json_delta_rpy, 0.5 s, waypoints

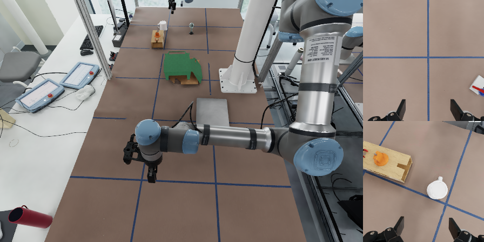R 547 -726 181, 20 4 -98, 33 -94 3, 88. L 506 812 233, 4 -1 -100, -3 -100 1, 88. Camera 378 1109 1013, 2 -58 -82, -100 -4 -1

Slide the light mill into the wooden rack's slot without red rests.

{"right": {"position": {"x": -16.0, "y": 4.0, "z": 15.9}, "rotation": {"roll": 1.2, "pitch": -1.7, "yaw": -4.3}}}
